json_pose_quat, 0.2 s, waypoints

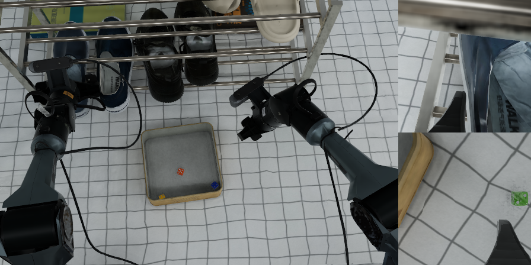R 397 -64 74, 20 16 -97, 60 -80 -1, 44. L 488 373 127, 73 13 -67, 17 -99 0, 82. Camera 12 74 1013, 36 0 -93, -1 -100 0
{"right": {"position": [0.397, -0.064, 0.074], "rotation": [0.046, -0.941, -0.311, -0.121], "gripper": 0.044}, "left": {"position": [0.488, 0.373, 0.127], "rotation": [0.036, -0.910, -0.077, -0.406], "gripper": 0.082}}

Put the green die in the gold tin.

{"right": {"gripper": 0.045}, "left": {"position": [0.478, 0.372, 0.137], "rotation": [0.038, -0.914, -0.077, -0.397], "gripper": 0.083}}
